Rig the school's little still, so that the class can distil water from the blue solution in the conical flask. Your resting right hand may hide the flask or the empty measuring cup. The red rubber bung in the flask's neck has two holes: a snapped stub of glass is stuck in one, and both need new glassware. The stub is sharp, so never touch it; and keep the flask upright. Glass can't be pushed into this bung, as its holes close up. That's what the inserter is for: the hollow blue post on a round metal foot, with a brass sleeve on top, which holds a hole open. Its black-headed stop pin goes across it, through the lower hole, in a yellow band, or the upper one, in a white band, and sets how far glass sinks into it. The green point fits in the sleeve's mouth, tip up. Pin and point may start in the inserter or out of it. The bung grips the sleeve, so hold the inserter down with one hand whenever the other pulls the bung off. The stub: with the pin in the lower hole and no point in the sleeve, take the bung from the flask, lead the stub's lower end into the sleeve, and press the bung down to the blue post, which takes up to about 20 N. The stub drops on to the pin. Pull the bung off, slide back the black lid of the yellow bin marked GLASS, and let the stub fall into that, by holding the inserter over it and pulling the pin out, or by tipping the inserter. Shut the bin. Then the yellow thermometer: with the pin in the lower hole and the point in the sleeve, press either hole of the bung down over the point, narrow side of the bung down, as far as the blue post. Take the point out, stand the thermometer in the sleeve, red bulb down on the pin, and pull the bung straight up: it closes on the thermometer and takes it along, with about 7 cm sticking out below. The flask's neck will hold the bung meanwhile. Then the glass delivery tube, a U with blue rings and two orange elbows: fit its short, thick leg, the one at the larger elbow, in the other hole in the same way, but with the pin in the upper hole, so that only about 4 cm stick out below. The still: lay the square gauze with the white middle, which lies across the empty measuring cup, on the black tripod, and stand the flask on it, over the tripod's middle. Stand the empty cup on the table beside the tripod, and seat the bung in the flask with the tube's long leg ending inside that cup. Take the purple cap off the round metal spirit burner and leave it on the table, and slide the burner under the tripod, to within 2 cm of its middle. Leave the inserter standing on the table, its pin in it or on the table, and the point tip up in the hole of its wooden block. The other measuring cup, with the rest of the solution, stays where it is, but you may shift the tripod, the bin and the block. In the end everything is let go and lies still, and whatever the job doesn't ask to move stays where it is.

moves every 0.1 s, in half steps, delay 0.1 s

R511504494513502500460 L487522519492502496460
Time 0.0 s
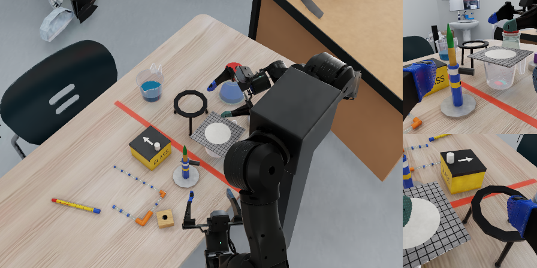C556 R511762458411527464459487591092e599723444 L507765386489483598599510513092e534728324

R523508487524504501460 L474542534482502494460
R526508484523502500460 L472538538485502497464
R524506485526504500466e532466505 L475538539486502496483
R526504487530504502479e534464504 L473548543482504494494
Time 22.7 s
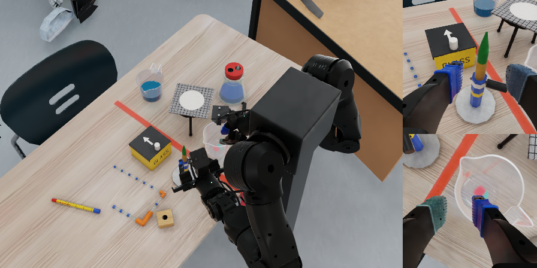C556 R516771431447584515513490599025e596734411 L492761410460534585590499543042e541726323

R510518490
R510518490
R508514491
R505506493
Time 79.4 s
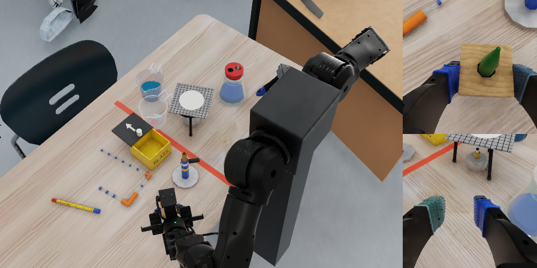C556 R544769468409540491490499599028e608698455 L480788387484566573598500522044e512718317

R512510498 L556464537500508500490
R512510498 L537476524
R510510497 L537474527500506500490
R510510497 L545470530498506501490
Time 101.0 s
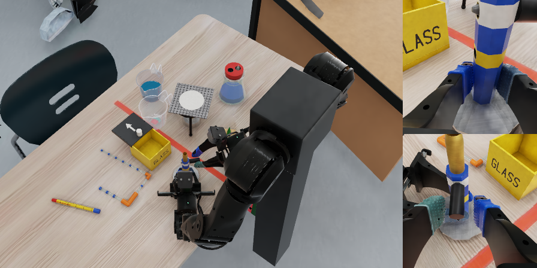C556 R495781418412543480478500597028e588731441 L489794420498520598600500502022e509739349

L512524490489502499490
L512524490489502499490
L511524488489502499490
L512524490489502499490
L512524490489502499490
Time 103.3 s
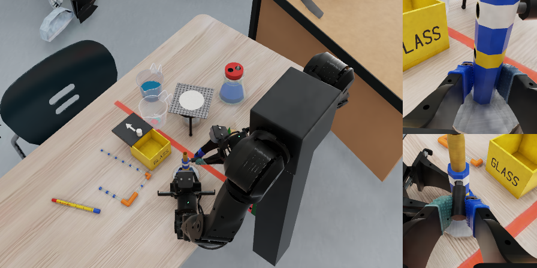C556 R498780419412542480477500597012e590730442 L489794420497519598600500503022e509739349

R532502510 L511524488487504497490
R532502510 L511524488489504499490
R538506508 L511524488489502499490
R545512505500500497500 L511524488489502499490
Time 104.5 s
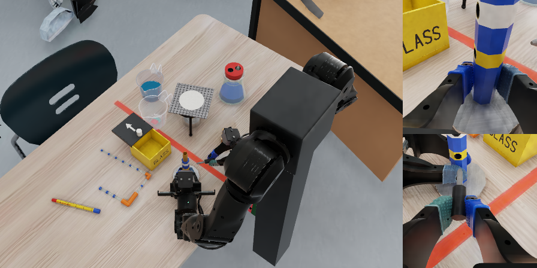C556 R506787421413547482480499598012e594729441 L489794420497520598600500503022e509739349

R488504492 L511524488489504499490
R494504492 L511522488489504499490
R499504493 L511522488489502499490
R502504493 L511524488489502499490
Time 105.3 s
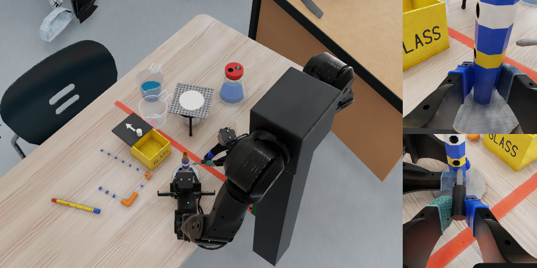C556 R504787421413547483480499598012e592730441 L489794420498519598600500503022e509739349

R503502495 L512524490489504499490
R503504495 L512522490489502499490
R503504495 L512522490489502499490
R503502495 L511524488489502499490
R503502495 L511524488489502499490
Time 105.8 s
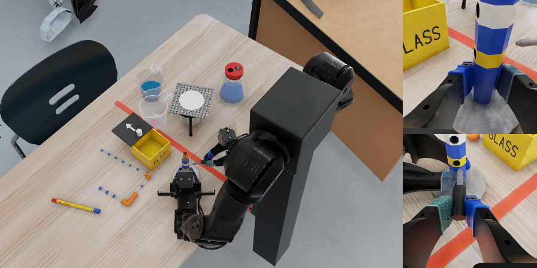C556 R504787421413547483480499598012e592730441 L489794420498520598600500502022e509739349

R503502495 L511524488489502499490
R503504495 L511524488489502499490
R503504495 L511524488489502499490
R502502496 L511524488489504499490
R502502496 L511522488490502498490
R502502496 L511522488490502498490
R502502496 L511522488489502499490
L511522488489502499490
L511522488490502498490
L511522488490502498490
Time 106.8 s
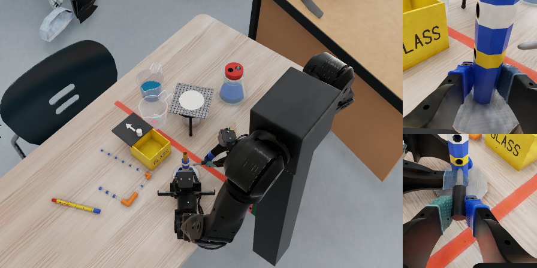C556 R504787420414547482479500598012e592730441 L489794420497520598600500503022e509739349

L511522488490504498490
R496500498 L511522488490504498490
R492500496 L511522488489502499490
R487498497 L511522488489502499490
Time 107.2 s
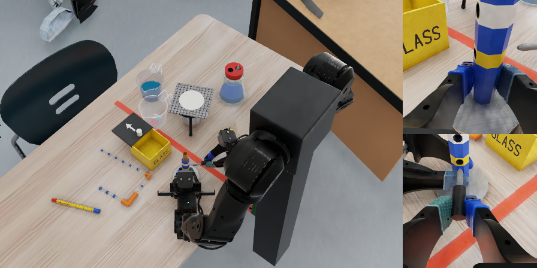C556 R504787419414547482479500598012e592730441 L489794420498520598600500502022e509739349

R485498497 L511522488490502498490
R487500500 L512522490490502498490
R487500500 L511522488490502498490
R487500500 L511522488490504498490
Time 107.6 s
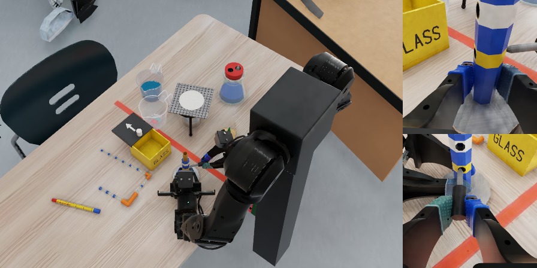C556 R501787419414547482479500598012e590731440 L489794420497520598600500503022e509739349

R489498499 L511522488489502499490
R487498497 L511522488489502499490
R485498497 L511522488490502498490
R486498499 L511522488490504498490
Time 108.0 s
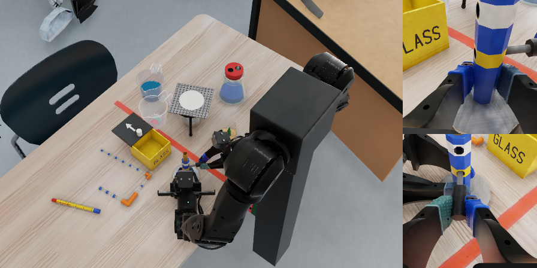C556 R499787418414547482480500598012e589732440 L489794420497520598600500503022e509739349

R486498499 L511522488490504498490
R485498497 L511522488489504499490
R487498497 L511522488489502499490
R487498497 L511522488489502499490
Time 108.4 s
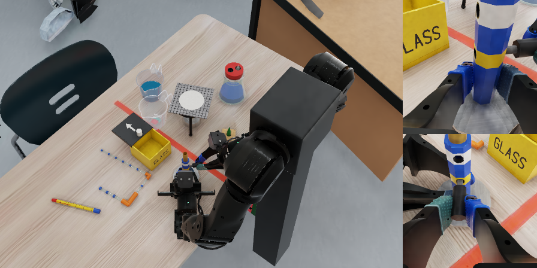C556 R497787418414547482480500598012e587733439 L489794420498520598600500502022e509739349

R485498497 L511522488490502498490
R486498496 L511522488490502498490
R493498498 L512522490490502498490
R497498500 L511522488490502498490
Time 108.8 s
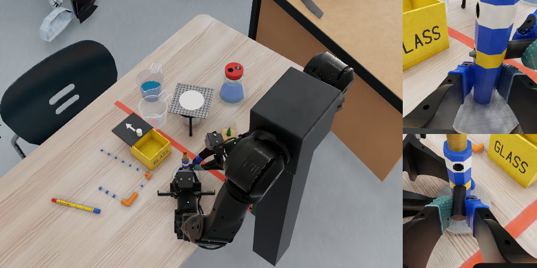C556 R495787417414547482480500598012e586734439 L489794420498520598600500502022e509739349

R497498500 L511522488490502498490
R497498500 L511522488490502498490
R497498500 L511522488490502498490
R497498500 L511522488490502498490
R497498500 L511522488490502498490
R497498500 L511522488489502499490
R497498500 L511522488489502499490
R497498500 L511522488490504498490
L512522490490504498490
L511522491492502499490
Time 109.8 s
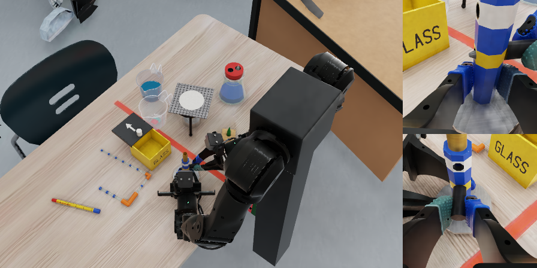C556 R495787417414547482479500598012e585734439 L489794420498520598600500502022e509739349

L512522490489502499490
L511522488489504499490
L512522490490504498490
L512522490490504498490
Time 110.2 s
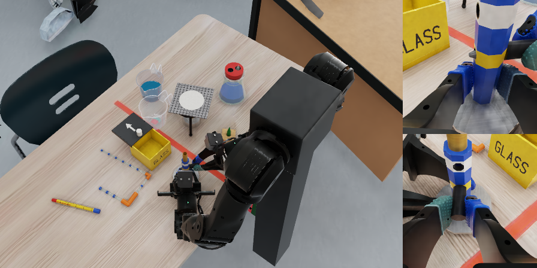C556 R495787417414547482479500598012e585734439 L489794420498520598600500503022e509739349

L512522490489502499490
L512522490489502499490
L512522490490504498490
L512522490490504498490
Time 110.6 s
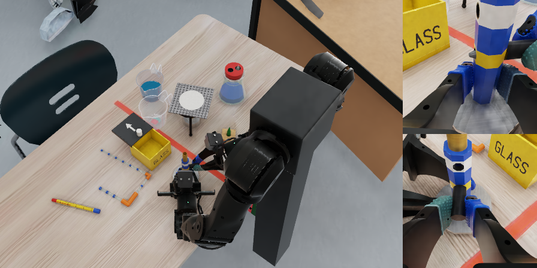C556 R495787417414547482479500598012e585734439 L489794420497520598600500503022e509739349

L512522490492502499490
L512522490492502499490
L512522490489504499490
L512522490489504499490
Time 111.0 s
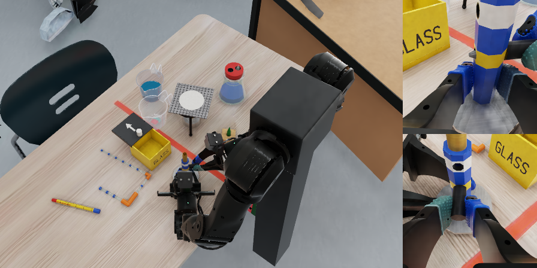C556 R495787417414547482479500598012e585734439 L489794420497520598600500503022e509739349

L512522490489504499490
L512522490490504498490
L514522489490504498490
R500500500499500498514 L512522490489502499490
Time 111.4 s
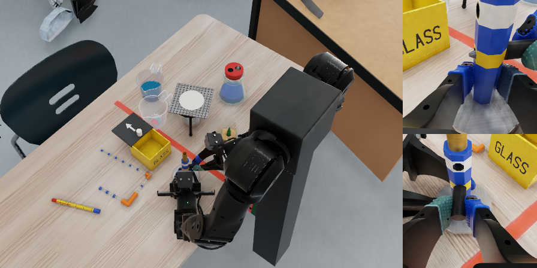C556 R495787417414547482479500598012e585734439 L489794420498520598600500502022e509739349

R501500502500500500514 L512522490489502499490
R503500500500500500509 L514522489490504498490
R506502501 L514522489490504498490
R529492513499502498500 L512522490490502498490
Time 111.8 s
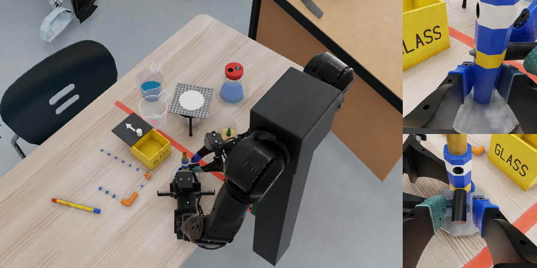C556 R495787417413547482479500598026e587733440 L489794420497520598600500503022e509739349

R554480526499504498500 L512522490489504499490
R568482533500506497500 L512522490489504499490
R563482539502508499500 L512522490490504498490
R556480547500508500500 L512522490490502498490
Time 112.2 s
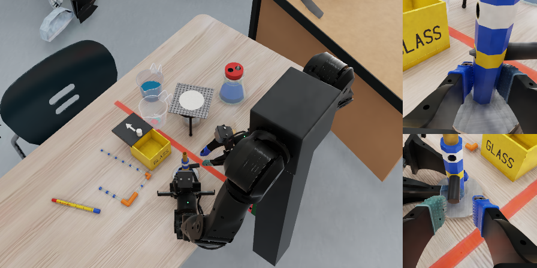C556 R504782422412545484481499598026e594727443 L489794420497520598600500503022e509739349

R557480554500510500500 L512522490490502498490
R557480554500510500500 L512522490489504499490
R557480551500510500500 L512522490489504499490
R557480551500510500500 L512522490490502498490
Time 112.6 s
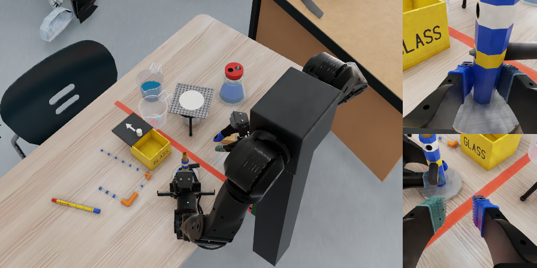C556 R514777433410543490488499599026e602719447 L489794420498520598600500503022e509739349

R557482551500510500500 L512522490490502498490
R556482553500508500500 L512522490490502498490
R553482552500508500500 L514522489490502498490
R548484556500510500500 L514522489490502498490
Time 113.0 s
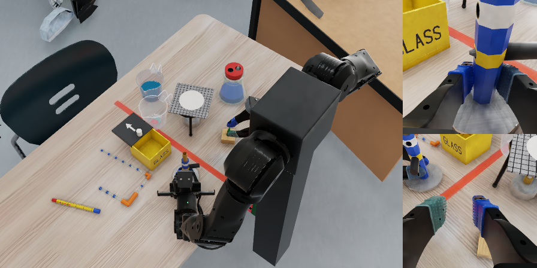C556 R523772444409541495495499600026e607710450 L489794420498520598600500503022e509739349

R545488559500510500500 L514522489490504498490
R541490560502508499500 L512522490490504498490
R536496566503510497500 L512522490490502498490
R532496572502510499500 L512522490489502499490
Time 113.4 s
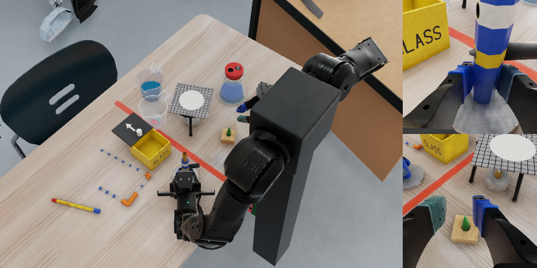C556 R529769455408538501501500600026e608703452 L489794420498520598600500503022e509739349

R530498569502510499500 L512522490489502499490
R524498574502510499500 L514522489490504498490
R516498577502510499500 L514522489490504498490
R514498584503510500500 L512522490490504498490
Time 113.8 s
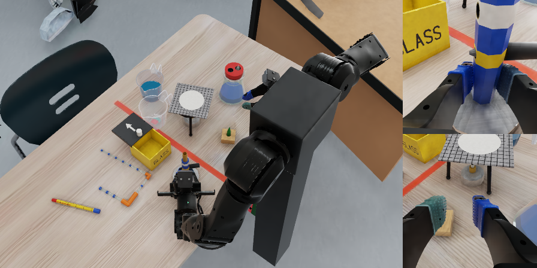C556 R533768468408538506507501600026e608702453 L489794420497520598600500503022e509739349

R516498583503510500500e497512497 L512522490490504498490
R513498582503510500500 L512522490489504499490
R511500574503510500500 L512522490489502499490
R511506548502508499500 L512522490490502498490
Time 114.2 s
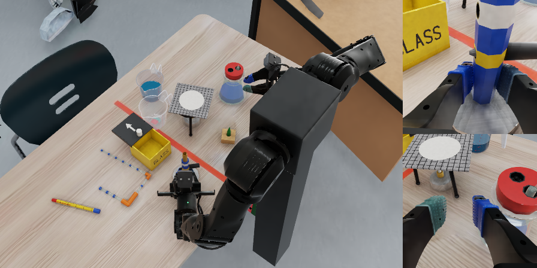C556 R535767483407536512513500599026e607704453 L489794420498520598600500503022e509739349

R510502541502506499500 L512522490490502498490
R509502539500506500500 L512522490490504498490
R508500542503506500500 L512522490490504498490
R508500532 L512522490489502499490
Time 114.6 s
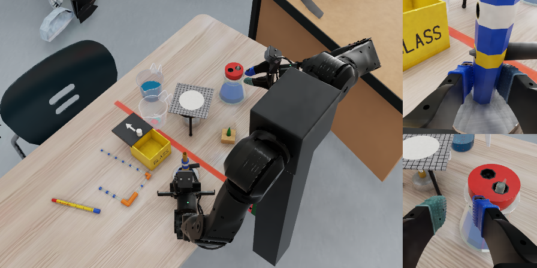C556 R536768490408535515516500599026e606706453 L489794420497520598600500503022e509739349

R506500526500504500500 L512522490489502499490
R505500522 L512522490490504498490
R505500519 L514522489490504498490
R505500519 L512522490490504498490
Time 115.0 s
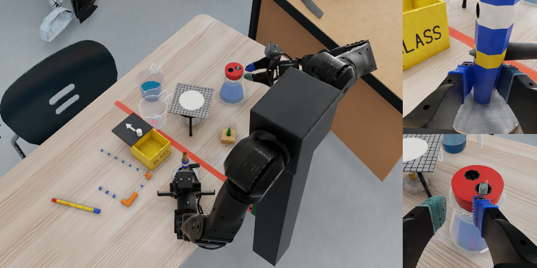C556 R536767494408534516518501598026e604708453 L489794420497520598600500503022e509739349

R506500521502504499500 L512522490490504498490
R505500519 L512522490489504499490
R506502511 L512522490489502499490
R505500506 L512522490490502498490
